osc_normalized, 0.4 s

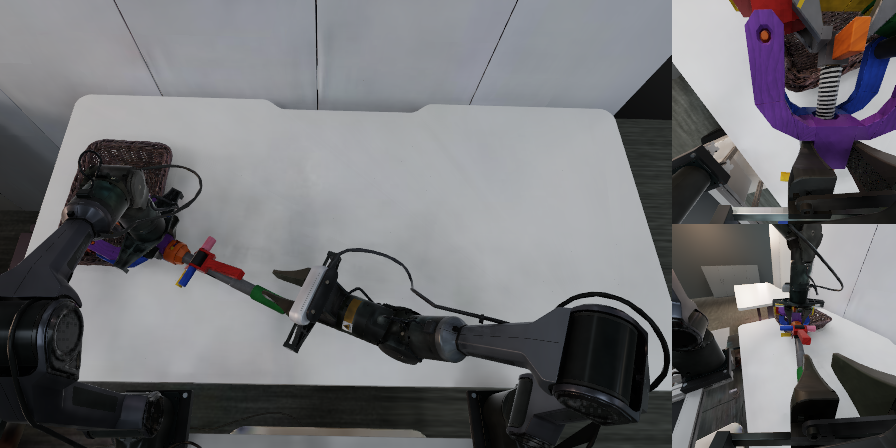R 190 93 215, 40 87 -28, 91 -42 1, 30. L 293 318 140, -1 6 -100, 90 -44 -3, 36. Camera -9 15 903, 41 -3 -91, -1 -100 3

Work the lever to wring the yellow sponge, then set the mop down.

[0.028, 0.082, -0.028, 0.006, 0.010, -0.001, 0.37, -0.006, 0.010, -0.019, -0.002, 0.001, 0.013, 1.00]
